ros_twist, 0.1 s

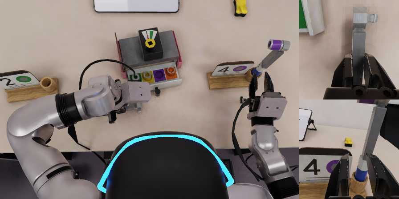R 286 -277 122, 99 -13 3, -14 -98 17, 20. L 242 83 34, 1 -14 -99, -99 -11 0, 14. Camera 62 15 671, 30 -1 -95, -4 -100 0

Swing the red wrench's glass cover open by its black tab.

right_twist: {linear: {x: 0.028, y: 0.137, z: -0.011}, angular: {x: -1.05, y: -0.27, z: 0.43}}
right_gripper: {position: 0.018}
left_twist: {linear: {x: 0.033, y: 0.005, z: 0.076}, angular: {x: -0.15, y: -0.42, z: -0.63}}
left_gripper: {position: 0.000}
